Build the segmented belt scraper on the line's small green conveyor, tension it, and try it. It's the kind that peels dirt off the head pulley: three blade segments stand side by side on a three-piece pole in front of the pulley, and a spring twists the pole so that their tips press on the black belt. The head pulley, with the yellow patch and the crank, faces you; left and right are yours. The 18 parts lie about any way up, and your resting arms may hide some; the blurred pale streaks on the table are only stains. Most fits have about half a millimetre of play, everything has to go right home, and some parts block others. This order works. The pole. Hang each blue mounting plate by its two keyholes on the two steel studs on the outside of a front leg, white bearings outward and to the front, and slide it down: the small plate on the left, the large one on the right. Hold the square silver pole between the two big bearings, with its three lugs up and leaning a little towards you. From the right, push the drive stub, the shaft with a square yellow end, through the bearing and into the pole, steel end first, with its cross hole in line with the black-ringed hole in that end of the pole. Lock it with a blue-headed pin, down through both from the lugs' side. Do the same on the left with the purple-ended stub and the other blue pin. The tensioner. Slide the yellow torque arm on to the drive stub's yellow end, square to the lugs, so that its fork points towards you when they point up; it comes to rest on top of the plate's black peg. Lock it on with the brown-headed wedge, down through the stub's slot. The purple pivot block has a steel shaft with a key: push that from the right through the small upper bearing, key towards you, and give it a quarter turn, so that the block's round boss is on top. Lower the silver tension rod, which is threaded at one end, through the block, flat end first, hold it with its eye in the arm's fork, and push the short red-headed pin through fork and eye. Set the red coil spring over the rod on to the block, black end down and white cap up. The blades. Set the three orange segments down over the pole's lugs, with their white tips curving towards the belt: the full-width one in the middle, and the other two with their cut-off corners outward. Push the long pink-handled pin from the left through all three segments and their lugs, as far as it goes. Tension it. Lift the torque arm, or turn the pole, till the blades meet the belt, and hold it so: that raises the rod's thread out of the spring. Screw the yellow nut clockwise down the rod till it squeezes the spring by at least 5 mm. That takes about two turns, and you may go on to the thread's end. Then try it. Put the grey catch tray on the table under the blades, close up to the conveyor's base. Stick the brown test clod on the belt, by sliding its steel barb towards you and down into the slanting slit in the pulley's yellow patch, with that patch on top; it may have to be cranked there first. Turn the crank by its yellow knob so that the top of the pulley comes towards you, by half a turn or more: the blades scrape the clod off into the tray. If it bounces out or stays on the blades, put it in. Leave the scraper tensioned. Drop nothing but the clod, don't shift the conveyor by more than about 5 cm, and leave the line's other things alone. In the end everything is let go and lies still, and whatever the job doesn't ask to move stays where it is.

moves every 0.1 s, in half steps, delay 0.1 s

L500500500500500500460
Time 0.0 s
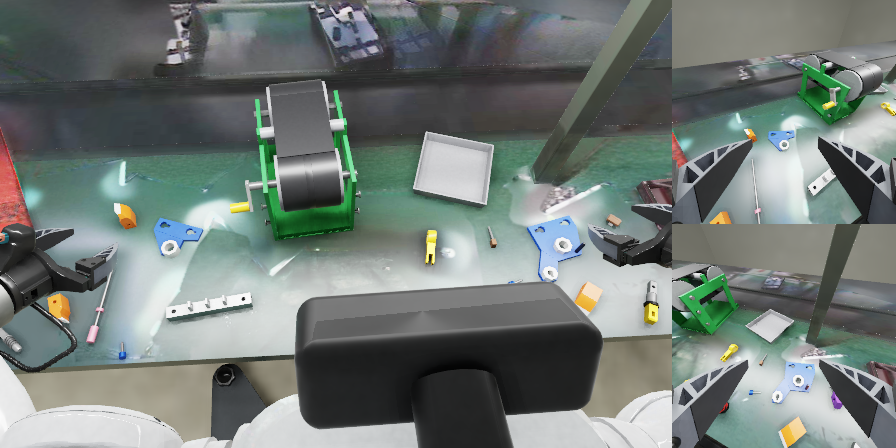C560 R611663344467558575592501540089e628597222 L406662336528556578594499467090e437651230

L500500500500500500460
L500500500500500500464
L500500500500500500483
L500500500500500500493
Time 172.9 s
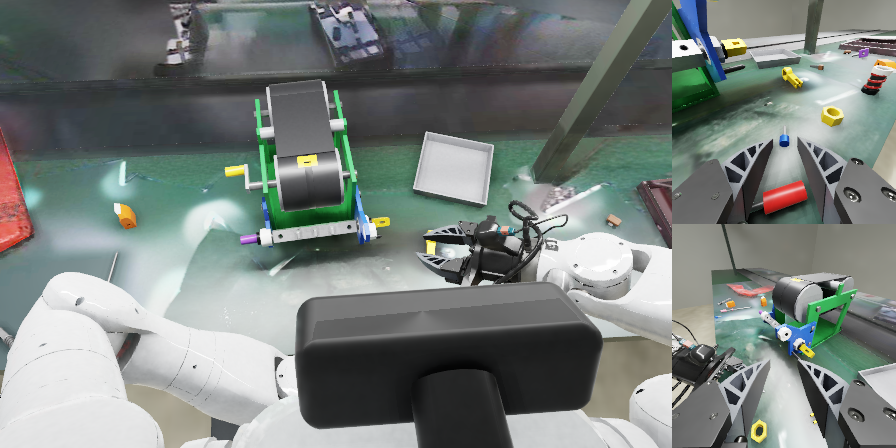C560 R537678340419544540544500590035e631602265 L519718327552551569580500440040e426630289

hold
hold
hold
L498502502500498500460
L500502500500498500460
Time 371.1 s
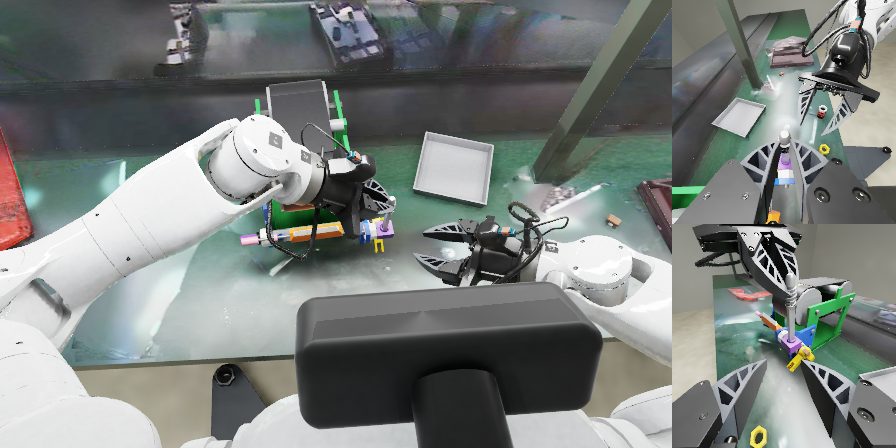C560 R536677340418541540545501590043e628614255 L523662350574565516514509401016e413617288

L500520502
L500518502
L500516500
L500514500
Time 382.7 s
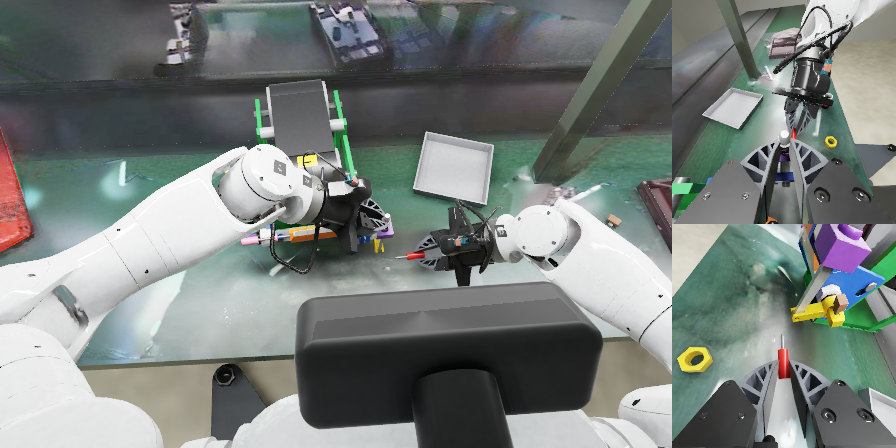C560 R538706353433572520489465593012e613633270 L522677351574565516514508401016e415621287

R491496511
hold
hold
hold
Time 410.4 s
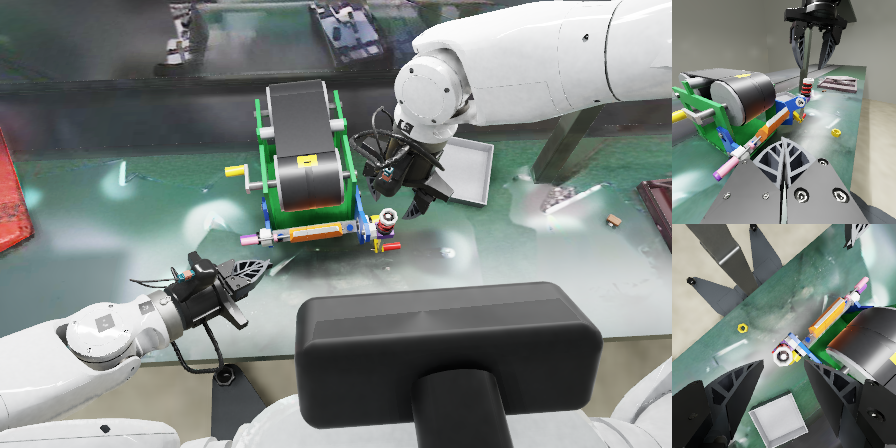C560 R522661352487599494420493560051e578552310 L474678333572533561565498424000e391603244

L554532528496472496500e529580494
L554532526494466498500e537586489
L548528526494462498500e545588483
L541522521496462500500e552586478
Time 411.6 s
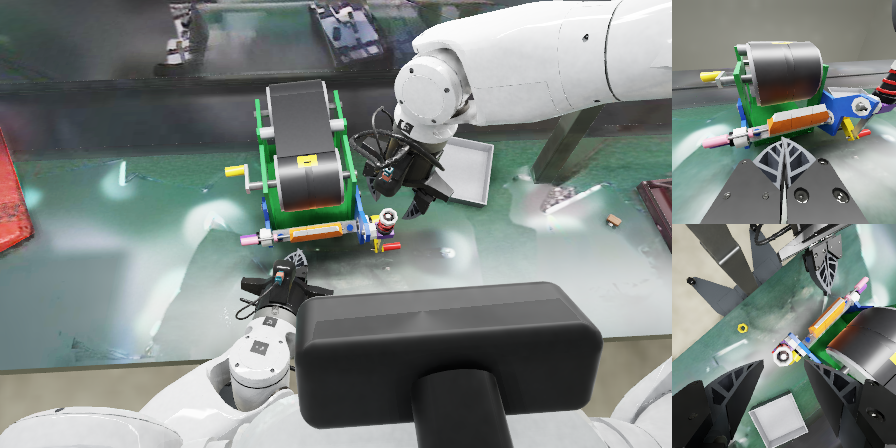C560 R522661352487599494420493560051e578552310 L484689343512542590599500486000e416641234

hold
hold
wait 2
L501506510
L502508520
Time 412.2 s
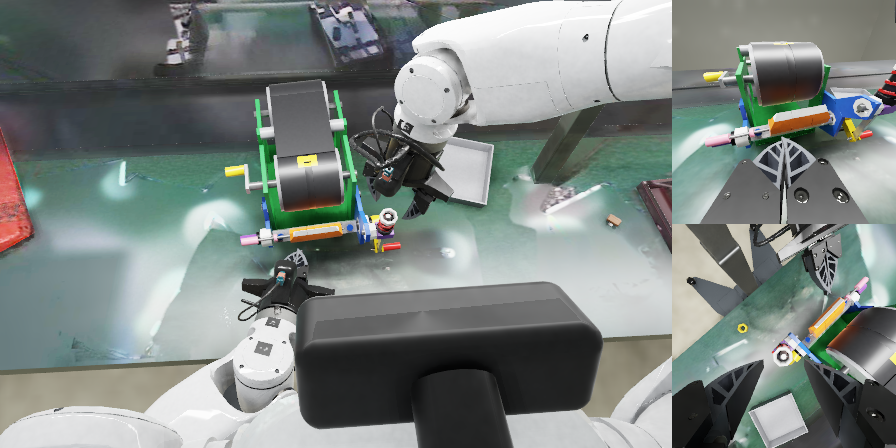C560 R522661352487599494420493560051e578552310 L484689344511542590599500488000e418642233

L503504516
L501500516
L500502520
L500500520
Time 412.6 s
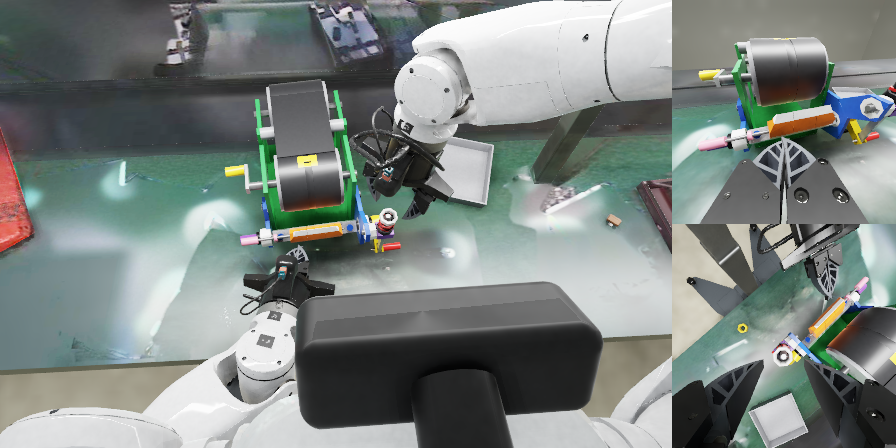C560 R522661352487599494420493560051e578552310 L484690347511542590599500488000e419643235

L500492520
L498486522
L498482526
L498480528
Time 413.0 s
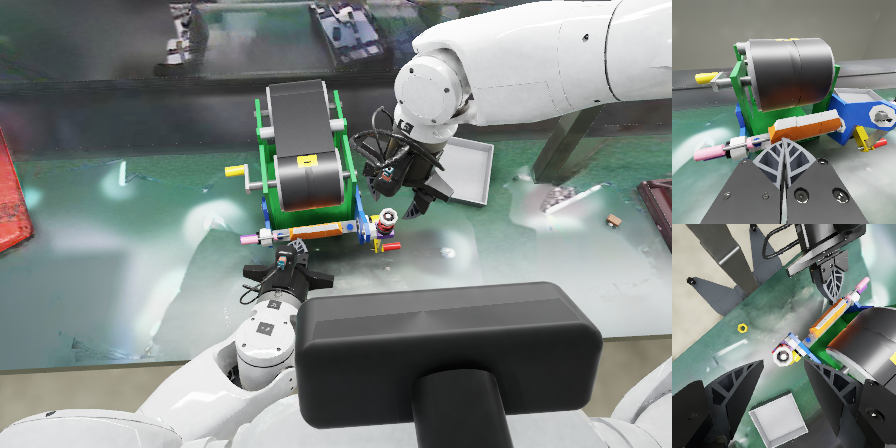C560 R522661352487599494420493560051e578552310 L483689350511543590599501488000e420644237

L498482524
L499486516
L499492512
L499492510
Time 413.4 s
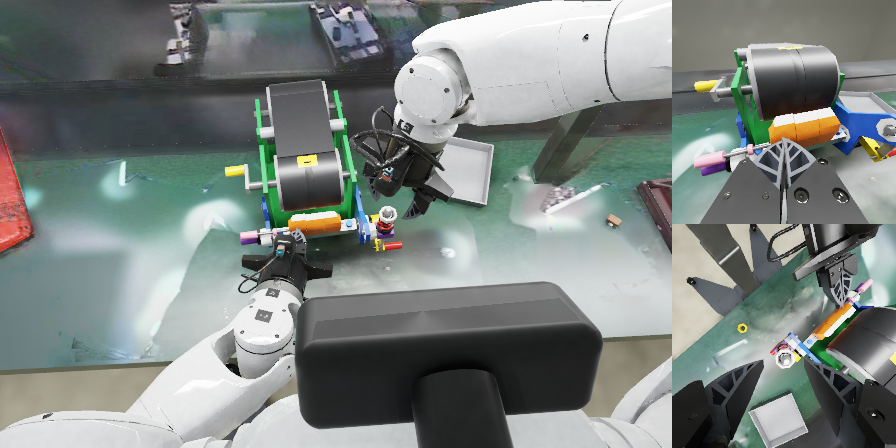C560 R522661352487599494420493560051e578552310 L483687354511543590599500488000e420644239

L499494510
L499494512
L499494512
L499496508
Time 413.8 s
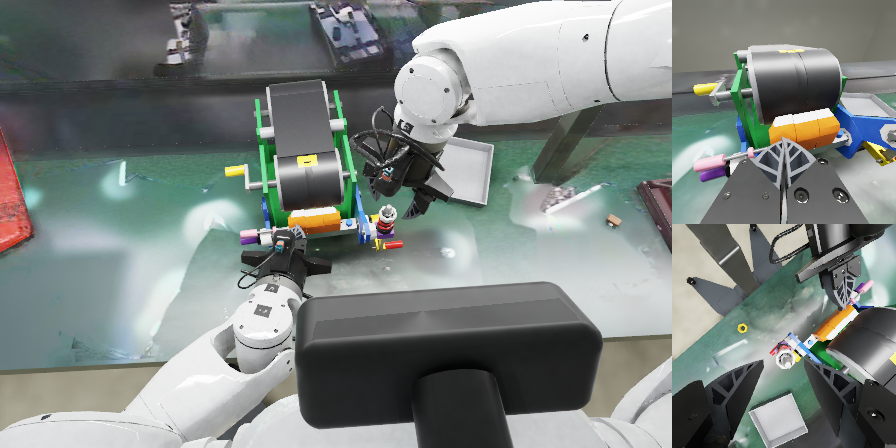C560 R522661352487599494420493560051e578552310 L483687355511542590599500488000e420644240

L502496504
L502498504
L502498504
hold
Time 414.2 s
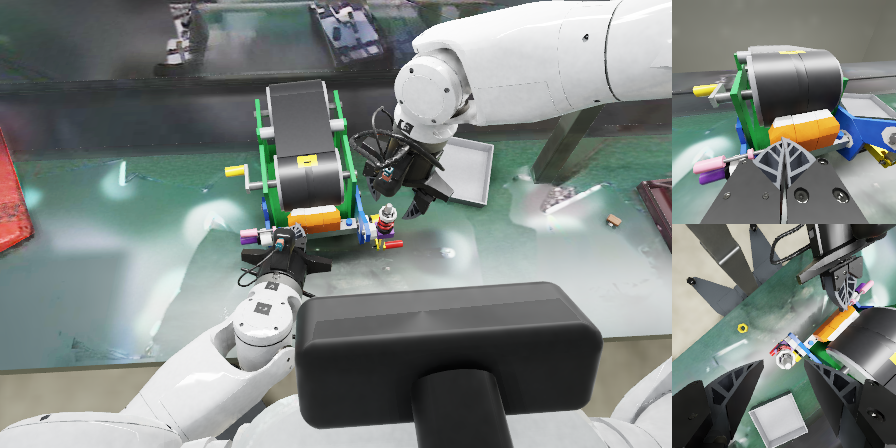C560 R522661352487599494420493560051e578552310 L483686356511542590599500488000e420645240

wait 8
R507498509500506500500e502500498
R526492528502526498500e514502497
R558486555504550496500e533504492
R587480569504570498500e547506488
R615478571500584498500e558508482
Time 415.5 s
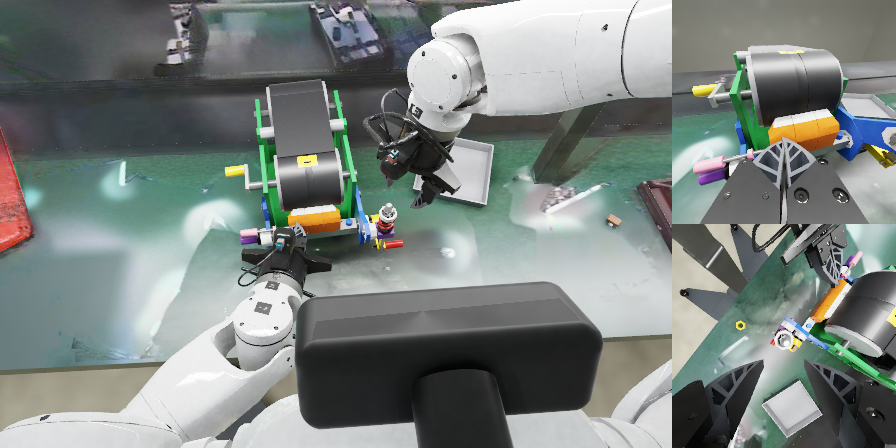C560 R529659358487599499438493578051e582552309 L483687356511542590599500488000e420645240

R634480558496592498500e564510479
R639482541492596499500e564514477
R637486520486594501500e562514475
R624488503482588503500e556516474
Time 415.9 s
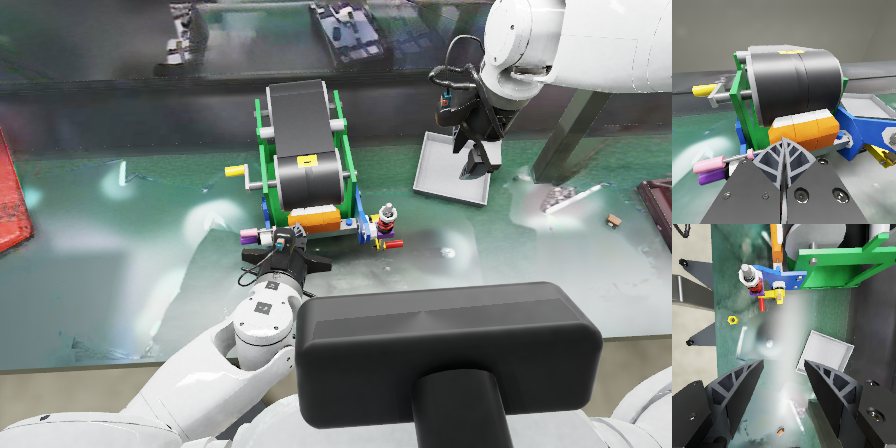C560 R555655368489599502499498600051e594554305 L483687356511542590599500488000e420645240

R603492492484574503500e548516476
R575494488486556503500e538512479
R545496491490534503500e521508488
R518500497496514502500e508502495
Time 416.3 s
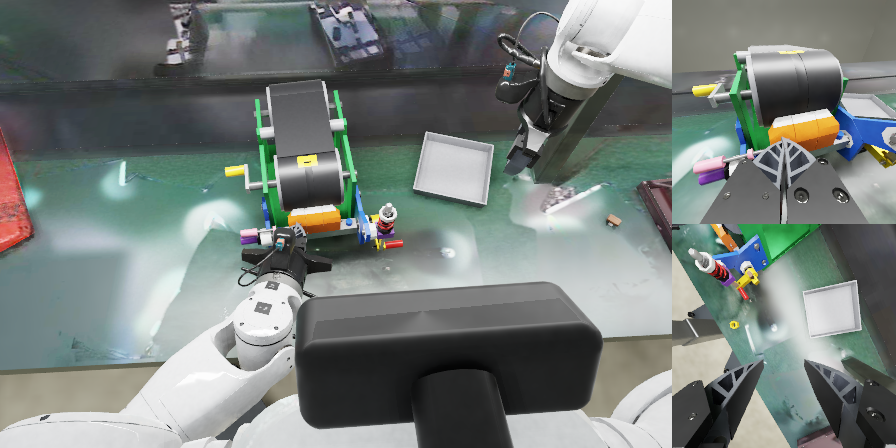C560 R573654367486599496545509589051e603557301 L483687356511542590599500488000e420645240

R506502498
R504502498
R504502500
R504502500
R504502500
R504502500
R504502500
R504502500
hold
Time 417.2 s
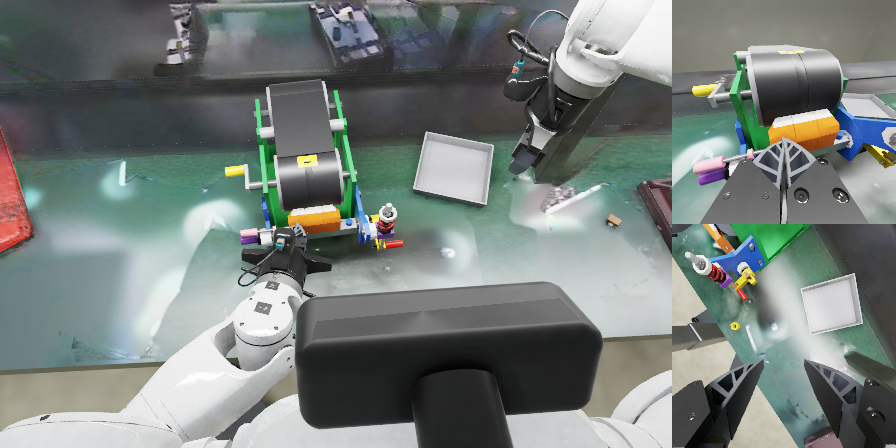C560 R575654366485599496548511587051e604557301 L483687356511542590599500488000e420645240

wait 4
R500512496500494496500e500502502
R497542486501482488500e493510510
R488580469500464480500e486520521
R478608452498446476500e477532532
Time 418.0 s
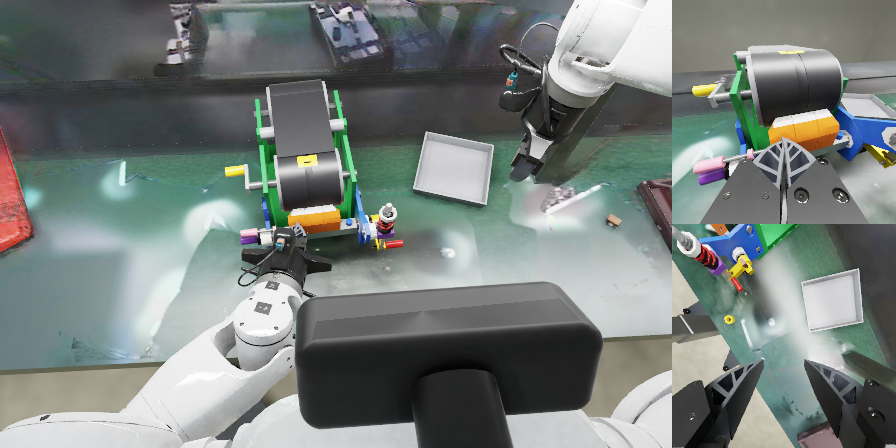C560 R576660365493600496541507591051e603559302 L483687356511542590599500488000e420645240

R462626441498430478500e471542538
R441634429499420484500e469550540
R418632414499416492500e467556538
R399620400498416502500e465558533
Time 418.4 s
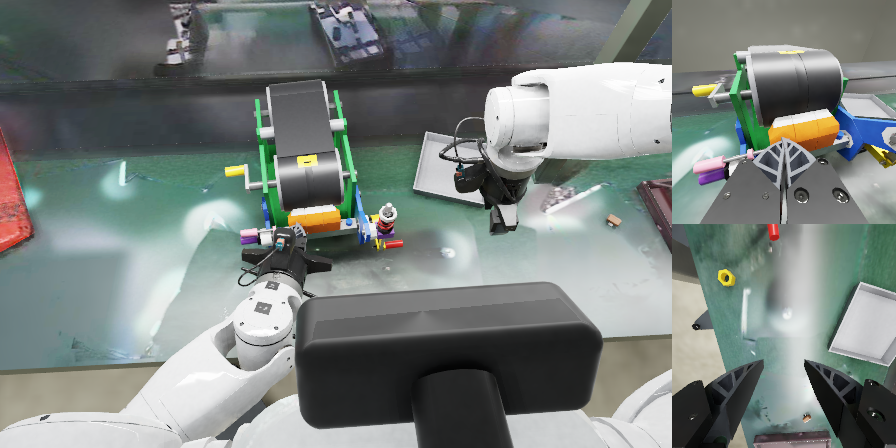C560 R568685354510599499492502600051e597568309 L483687356511542590599500488000e420645240

R388602391495422510500e468556528
R394580392495434516500e472552522
R409554405495450516500e479540514
R443530437495470512500e487524509
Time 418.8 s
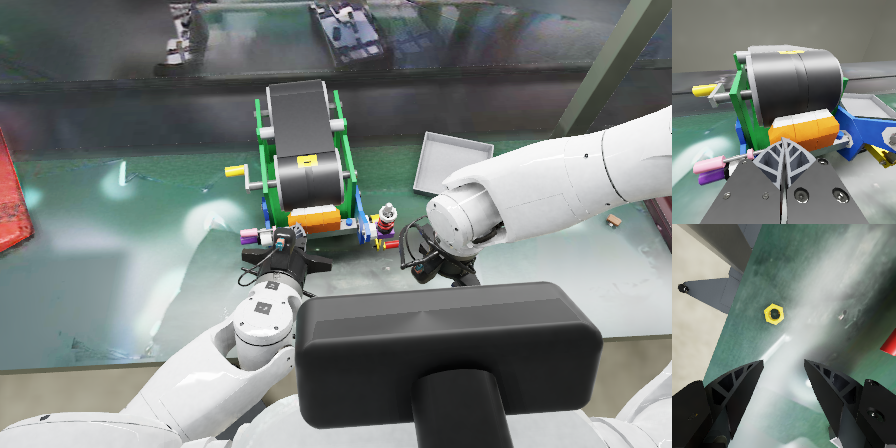C560 R548704334504600501444501583051e592578314 L483687356511542590599500488000e420645240

R472510474498488506500e494510504
R492500495
R494498500
R494498500
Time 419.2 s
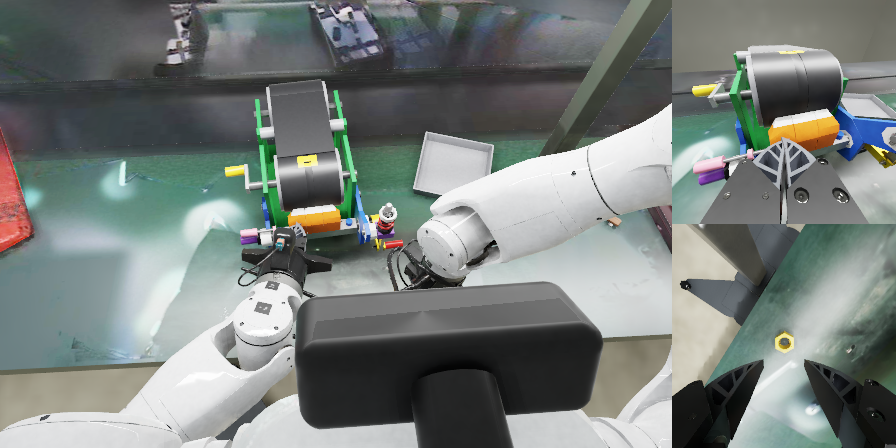C560 R543707329501600500437500578051e590580315 L483687356511542590599500488000e420645240

R496498500
hold
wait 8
R489516491
R481528485
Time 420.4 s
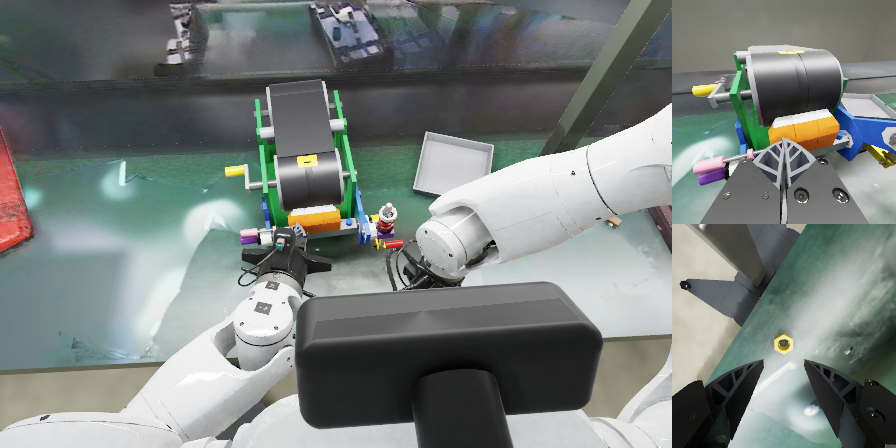C560 R543707329500600500437500578051e590581316 L483687356511542590599500488000e420645240

R479530482
R487526491500498500500
R490524495
R494522496
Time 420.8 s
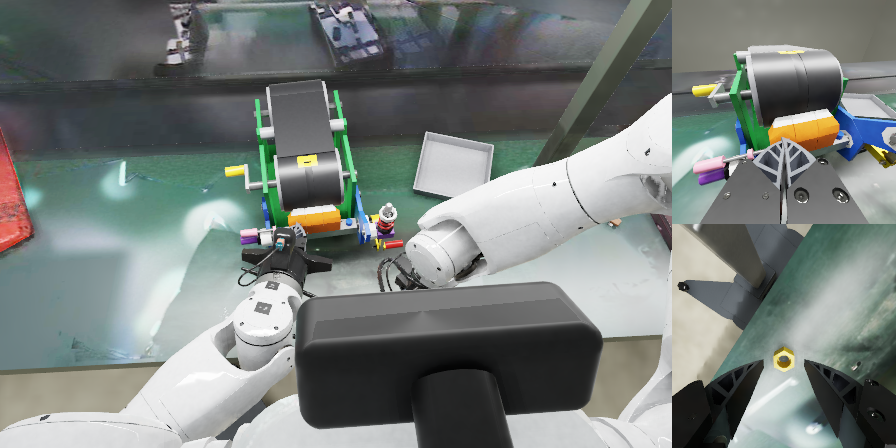C560 R540712326500600500436500577051e587585317 L483687356511542590599500488000e420645240

R494516498
R496512500
R498512502
R500514500
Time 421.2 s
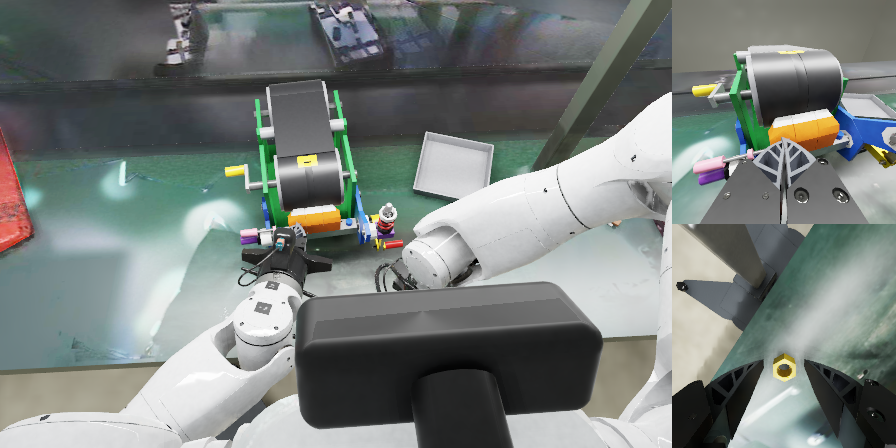C560 R539715325500600500436500577051e586588317 L483687356511542590599500488000e420645240

R500514500
R498514500
R500510500
R500506500
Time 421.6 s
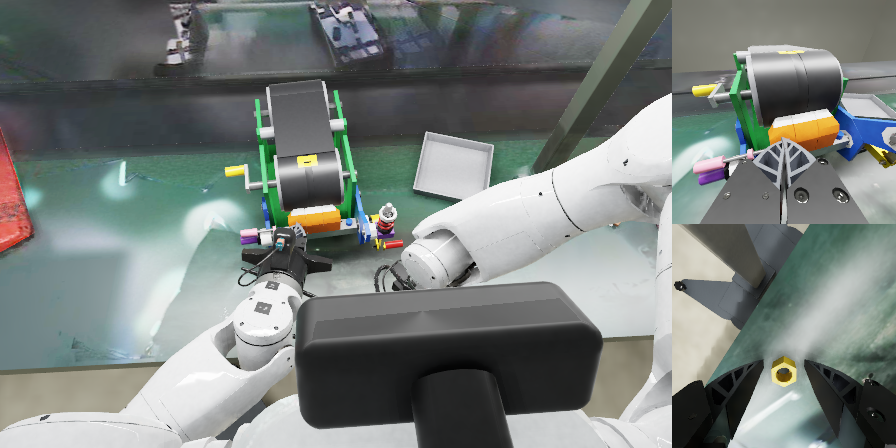C560 R539717325500600500436500577052e585589317 L483687356511542590599500488000e420645240

hold
hold
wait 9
R500500500500500500460
R500500500500500500460
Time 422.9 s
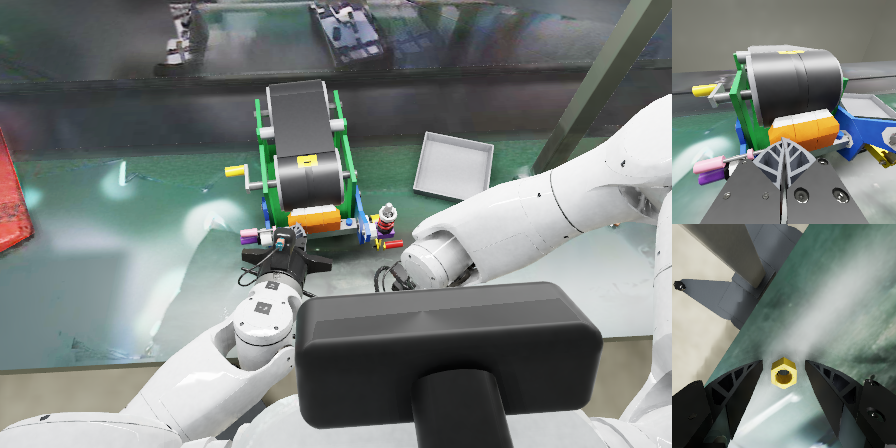C560 R539718326500600500436500577045e585590318 L483687356511542590599500488000e420645240

R500500500500500500462
R500500500500500500474
R500500500500500500474
R500500500500500500474
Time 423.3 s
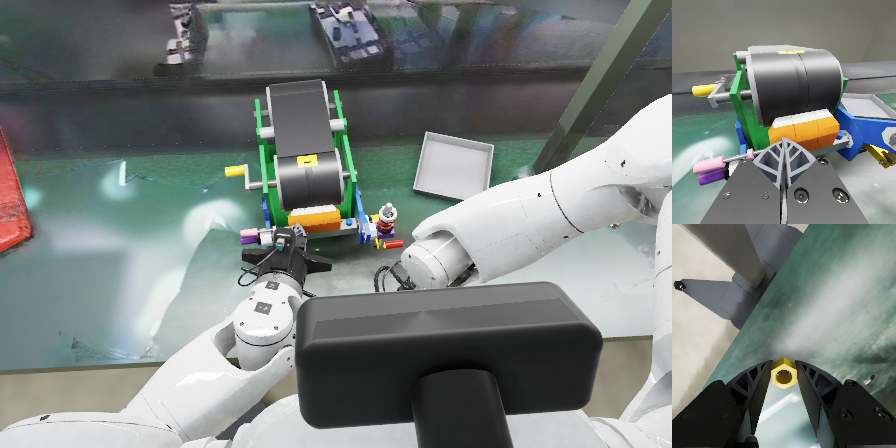C560 R539718326500600500436500577027e585589317 L483687356511542590599500488000e420645240

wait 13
R500460500
R500420500
R500438506
R498478504
R500496498
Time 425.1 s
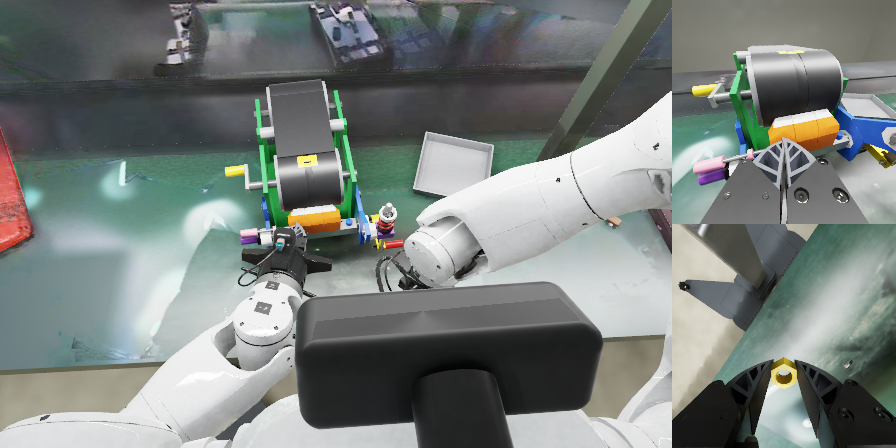C560 R539708326500600500436500577027e587583317 L483687356511542590599500488000e420645240

hold
hold
hold
hold
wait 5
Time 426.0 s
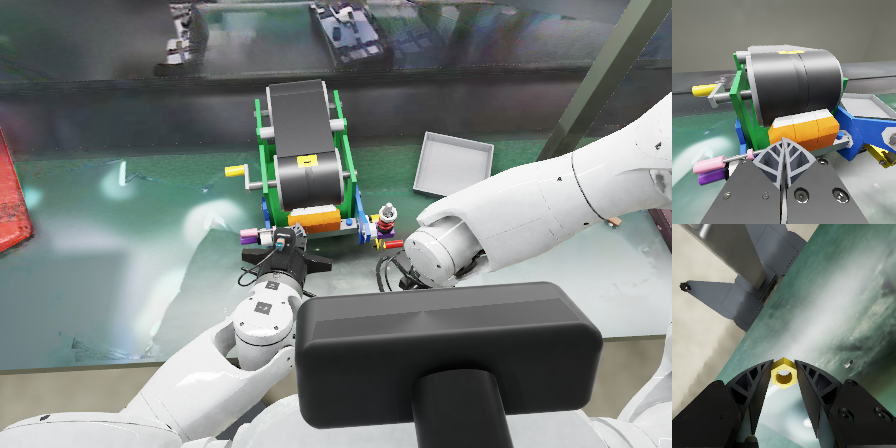C560 R539708326500600500436500577027e589582316 L483687356511542590599500488000e420645240

hold
R526500504e517496493
R585500511502500498490e556486474
R648500505e596478449
R670502481e614478428
R646502459e602484424
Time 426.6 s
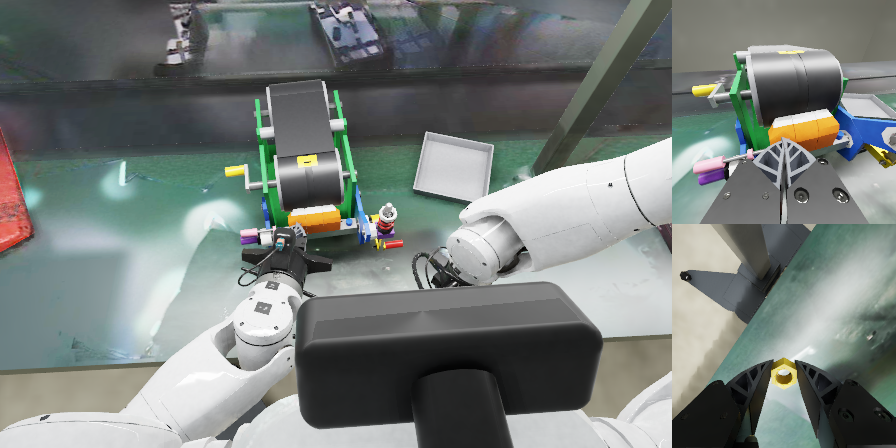C560 R558707327500600502435499576027e600579310 L483687356511542590599500488000e420645240

R592504457496504502490e567494443
R538502477e528498474
R510500495
hold
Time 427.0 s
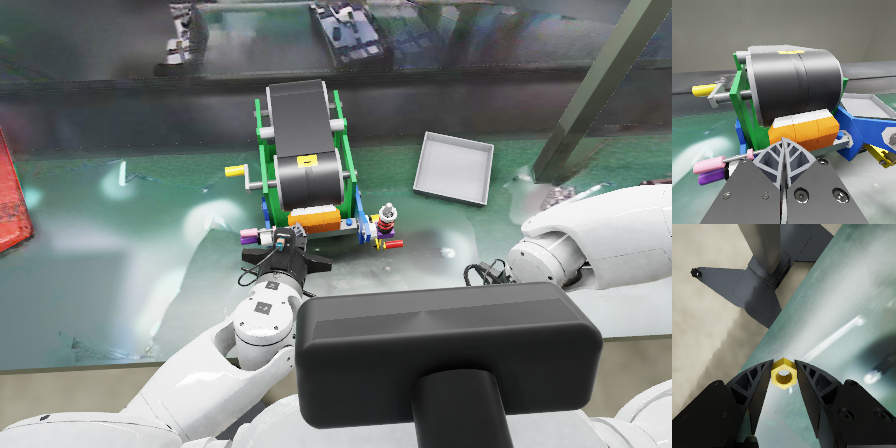C560 R573708321500600500437500578027e612577300 L483687356511542590599500488000e420645240

hold
hold
hold
hold
hold
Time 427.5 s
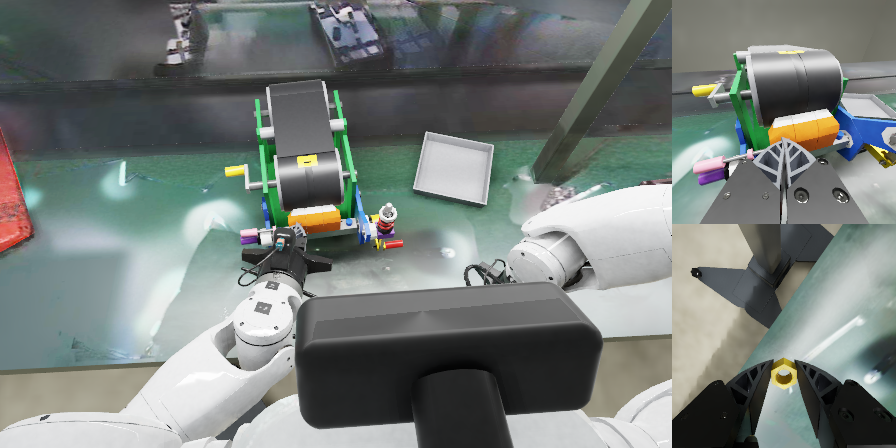C560 R574708321500600500437500577027e612577300 L483687356511542590599500488000e420645240

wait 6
R500500504502498498490e498500504
R499498514504496498490e496498504
R498496530510492499490e494496506
R498492548516486497490e491494507
R497488564520482496490e489492509
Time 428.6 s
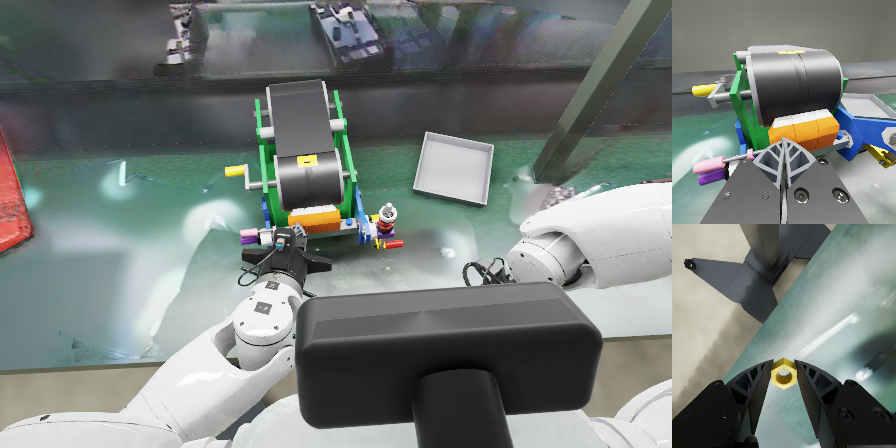C560 R573707325501600505433496574027e611577301 L483687356511542590599500488000e420645240

R492482576524480496490e485490511
R485474591530476496490e483486513
R478466601532470496490e481484513
R472458606534466497490e479484512
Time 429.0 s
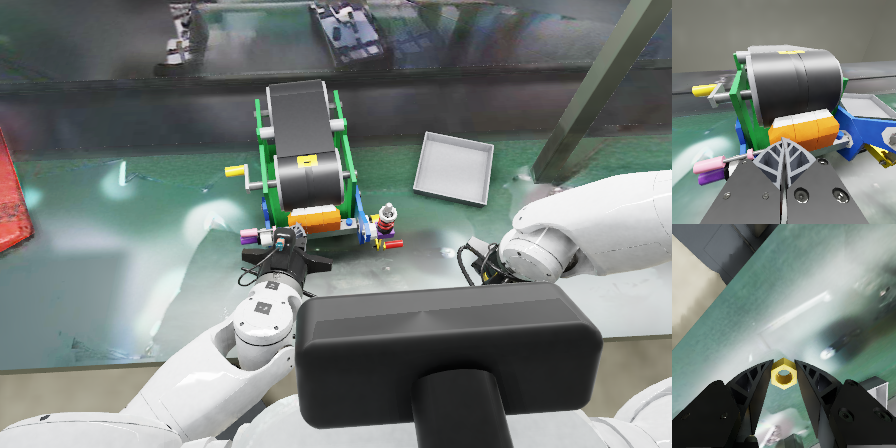C560 R571703341501597524422486560027e609575303 L483687356511542590599500488000e420645240

R461448611538464495490e477482514
R451438613542460495490e475480514
R435428611544454497490e473478514
R426418607544452495490e471476514
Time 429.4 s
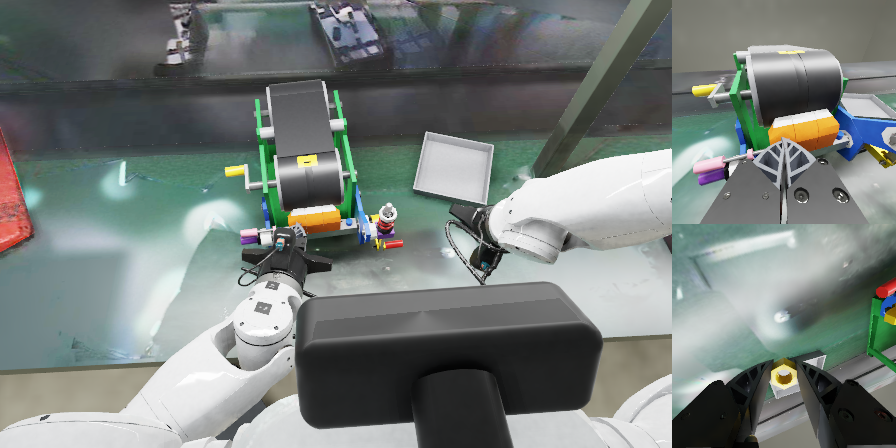C560 R562692363492586550408475530027e604571306 L483687356511542590599500488000e420645240

R415412594545448493490e469476514
R399404583544444495490e467474514
R389400568544442495490e465474513
R382402551545438491490e463474511
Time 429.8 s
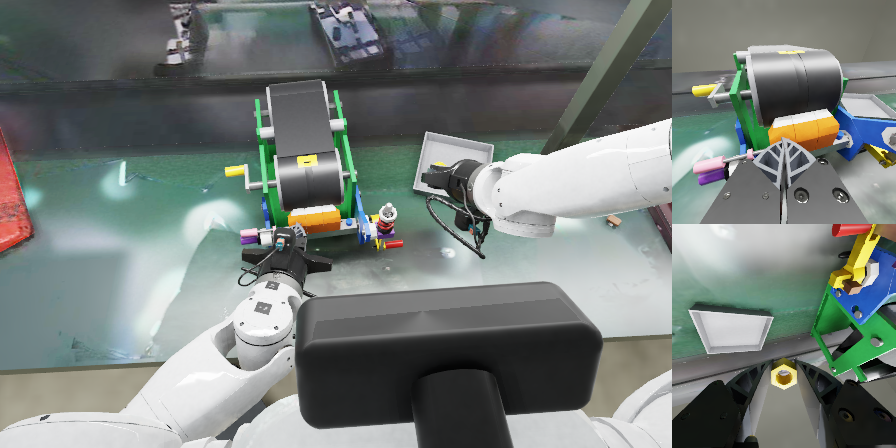C560 R543674381471568568405475483027e598566308 L483687356511542590599500488000e420645240

R375406529543436491490e461474511
R371408508543434491490e461472509
R373414486541430487490e459470507
R380428467539428485490e460470505
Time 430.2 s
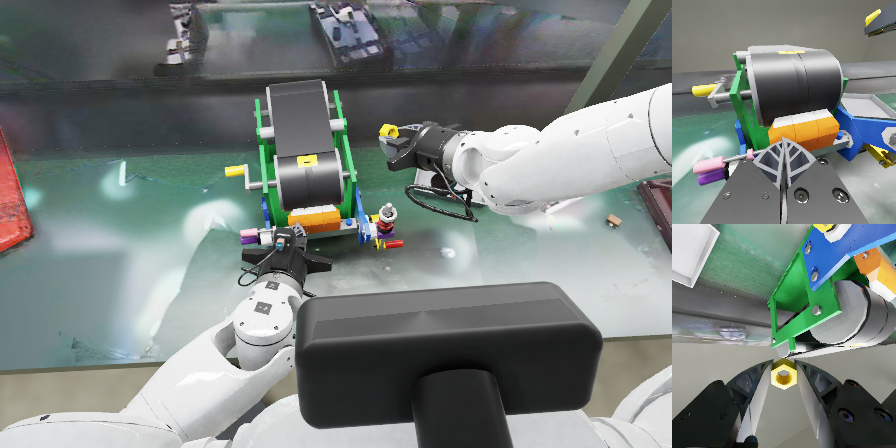C560 R518655384442550564424494435027e591561310 L483687356511542590599500488000e420645240

R389440451537428483490e458470503
R405458437534430479490e458472503
R419470428532430476490e458470499
R434484423532428474490e458472499
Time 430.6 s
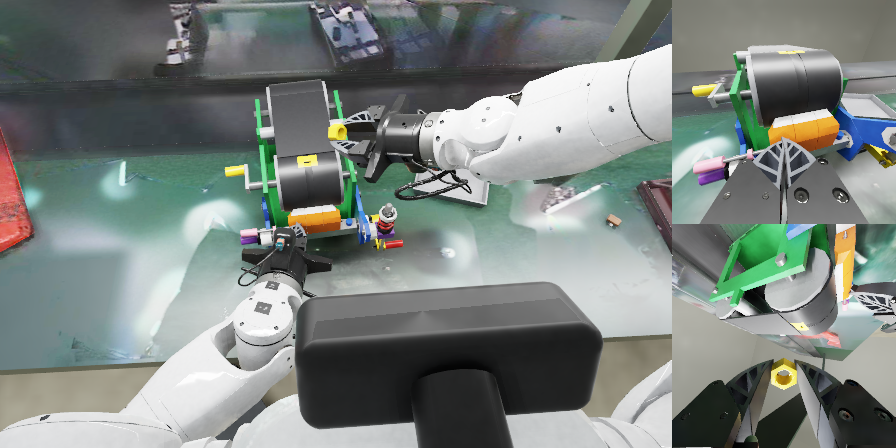C560 R497645372420546539468523408027e583555311 L483687356511542590599500488000e420645240

R452498420530430470490e458474497
R472510424529432468490e458474495
R489516429527434468490e458476495
R507524438525438464490e460476493
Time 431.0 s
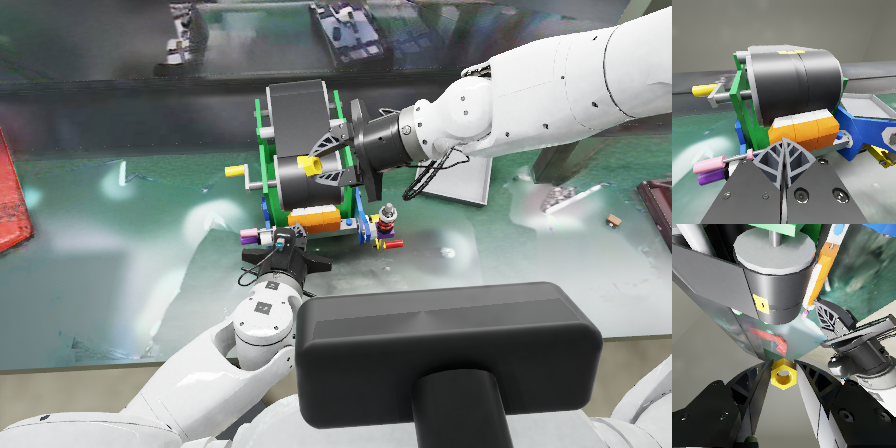C560 R489646355420559507524543413027e575550310 L483687356511542590599500488000e420645240

R522528452525442462490e461476491
R533526462525446464490e463478491
R542524473523448464490e465480489
R551522486521452461490e465482489
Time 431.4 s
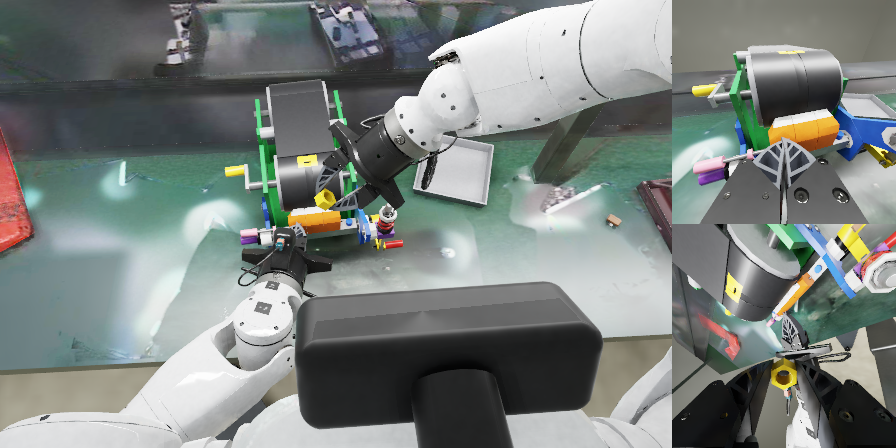C560 R496653345440580489568543440027e568545308 L483687356511542590599500488000e420645240

R554518500521456461490e467484489
R556512508519460463490e471486490
R551506514519466467490e473488490
R547500518516470469490e475488490
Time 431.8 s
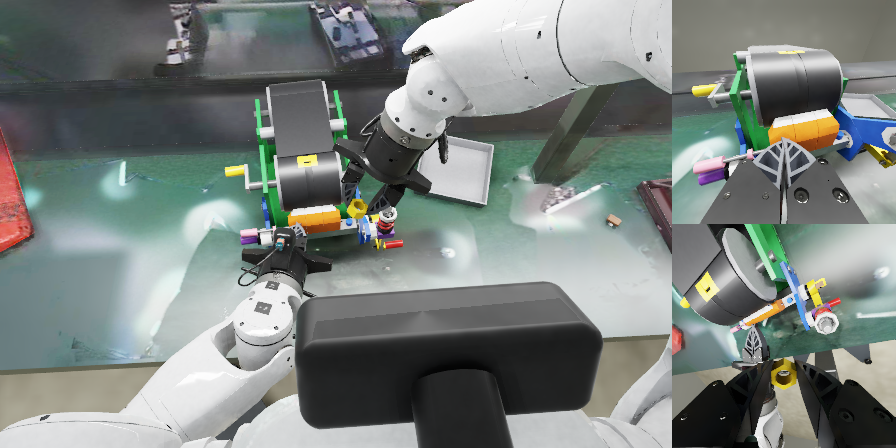C560 R509656345469594488592526470027e562543306 L483687356511542590599500488000e420645240

R545496519514472471490e477490490
R537494521514476477490e479492492
R529492520511480481490e483492493
R525494516509484483490e486496495
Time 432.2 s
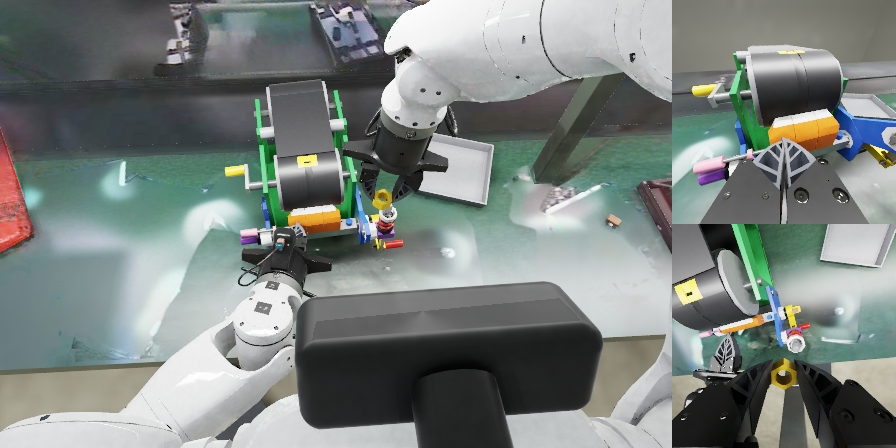C560 R519656349490599494599510490027e558540305 L483687356511542590599500488000e420645240

R517494513507490488490e490498497
R505494508502494494490e492498497
R500498504e494500500
hold
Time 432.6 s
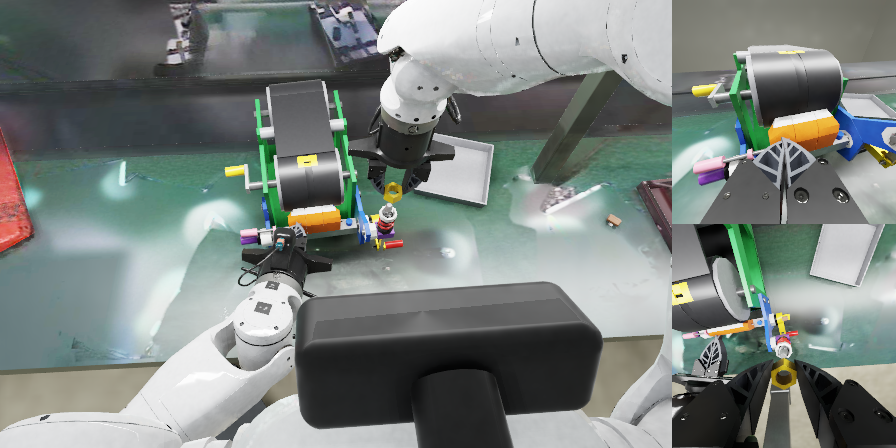C560 R522655352497600497600503497027e556540304 L483687356511542590599500488000e420645240

hold
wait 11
R500508498
R498516498
R500518498
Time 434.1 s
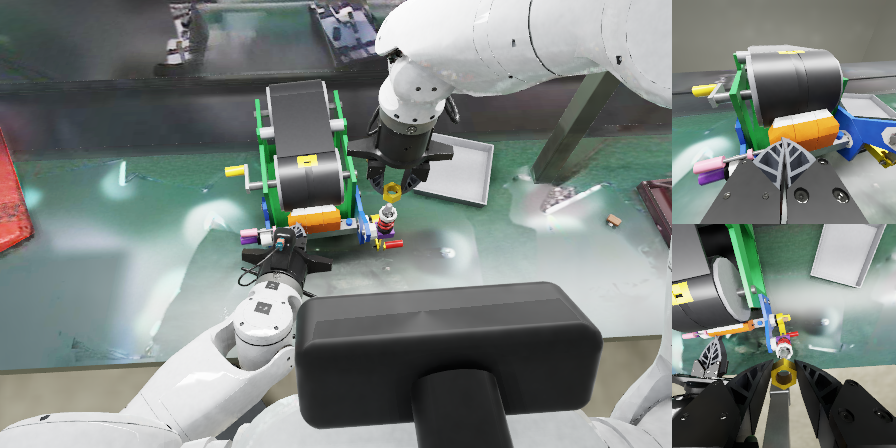C560 R522656352497600497600503497027e556540304 L483687356511542590599500488000e420645240

R500510500
R502508500
R500510502
R500514500
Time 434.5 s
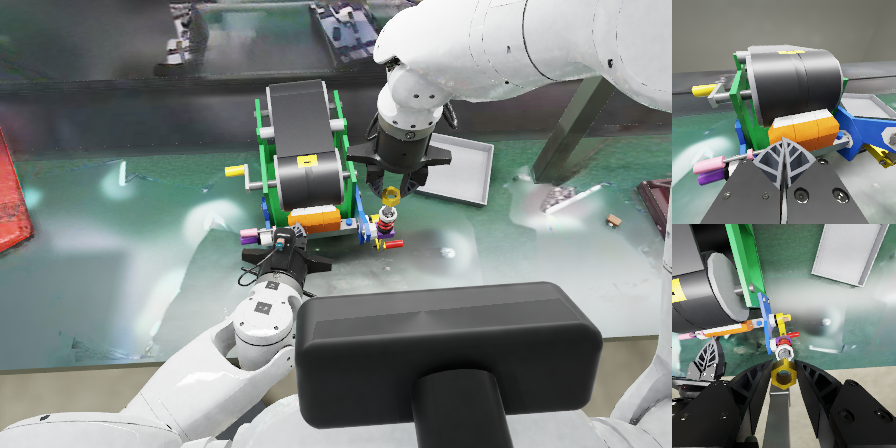C560 R522658352497600497600502497027e555542305 L483687356511542590599500488000e420645240

R500514500
R500510500
R500506500
hold
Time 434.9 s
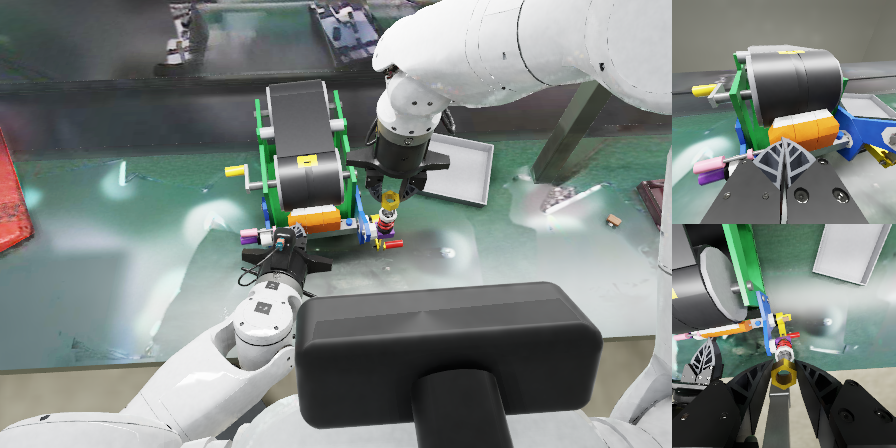C560 R521661351497600497600502497027e555543306 L483687356511542590599500488000e420645240

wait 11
R502504500
R502510502500498498490
R500512502
R498510502
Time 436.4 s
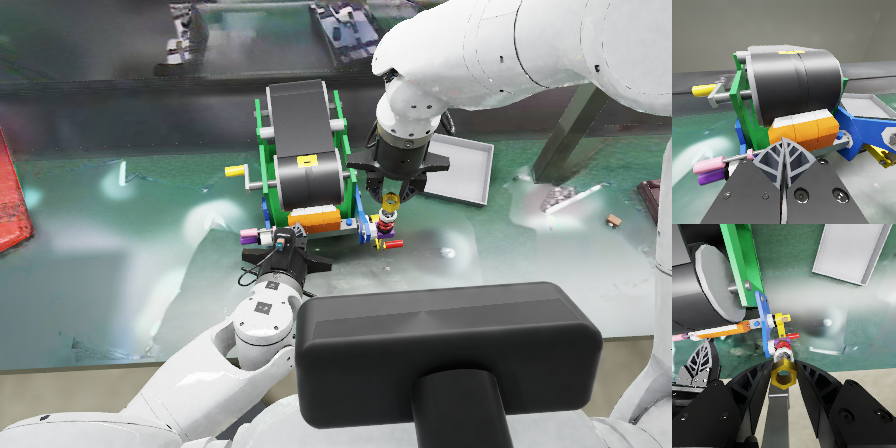C560 R522662352498600497600502498027e555544307 L483687356511542590599500488000e420645240

R500510502
R500510502
R500506502
hold
